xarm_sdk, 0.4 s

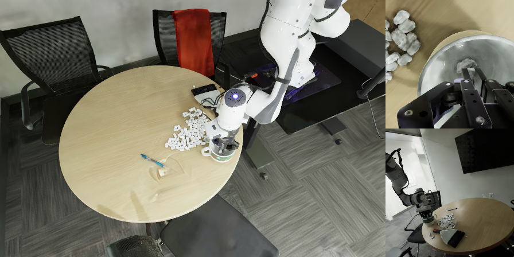R 549 235 51, 0 0 -100, -61 79 0, 12. Camera 864 583 897, -24 -50 -83, -90 43 0
arm.set_servo_cartesian([548.7, 234.9, 51.3, -179.9, -0.1, -142.5])
arm.set_gripper_position(120)

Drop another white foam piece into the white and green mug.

arm.set_servo_cartesian([546.3, 233.6, 69.6, -180.3, -0.3, -142.5])
arm.set_gripper_position(259)
